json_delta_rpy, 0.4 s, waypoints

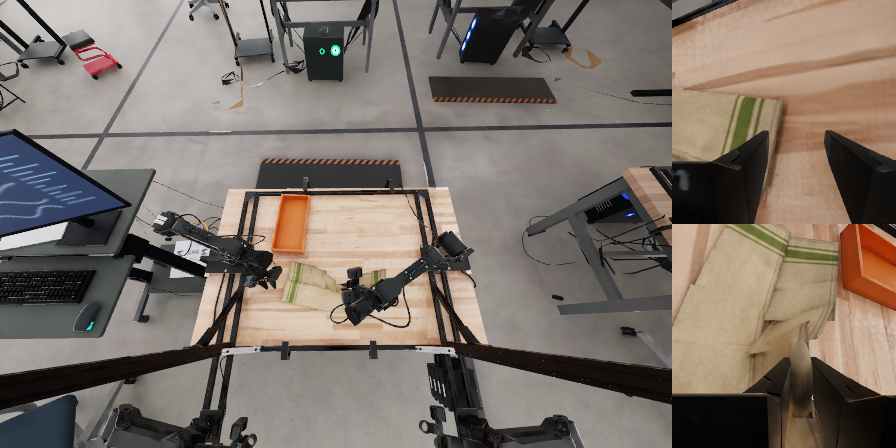R -146 -28 116, 35 62 -70, 89 1 45, 12. L -135 286 67, -56 -33 -76, 0 92 -40, 35. Camera -288 -9 1029, 42 1 -91, -1 -100 -2

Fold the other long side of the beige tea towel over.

{"right": {"position": {"x": -18.4, "y": 0.8, "z": -17.0}, "rotation": {"roll": 0.3, "pitch": -4.7, "yaw": 0.0}, "grip": 0.07}, "left": {"position": {"x": -0.1, "y": 0.2, "z": 0.0}, "rotation": {"roll": 0.0, "pitch": -0.1, "yaw": -0.1}, "grip": 0.45}}
